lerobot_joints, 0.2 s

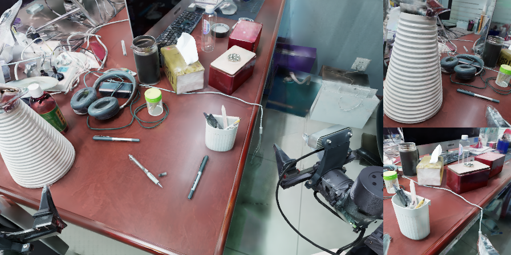R joints 21 13 6 -1 13 3, 244 -244 168, 98 16 -13, 16 -99 -4, 73. L joints -2 4 1 3 1 -5, 243 286 168, 100 -4 -2, -4 -99 11, 88. Camera -32 36 606, 64 -15 -76, -23 -97 0
{"right_j1.pos": 21.0, "right_j2.pos": 12.6, "right_j3.pos": 6.1, "right_j4.pos": -0.5, "right_j5.pos": 12.8, "right_j6.pos": 3.5, "right_grip.pos": 83, "left_j1.pos": -1.6, "left_j2.pos": 3.5, "left_j3.pos": 0.7, "left_j4.pos": 2.7, "left_j5.pos": 1.1, "left_j6.pos": -5.1, "left_grip.pos": 100}

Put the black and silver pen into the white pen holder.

{"right_j1.pos": 45.3, "right_j2.pos": 30.8, "right_j3.pos": 13.1, "right_j4.pos": -1.7, "right_j5.pos": 43.5, "right_j6.pos": 17.7, "right_grip.pos": 62, "left_j1.pos": -1.6, "left_j2.pos": 3.5, "left_j3.pos": 0.7, "left_j4.pos": 2.7, "left_j5.pos": 1.1, "left_j6.pos": -5.1, "left_grip.pos": 100}
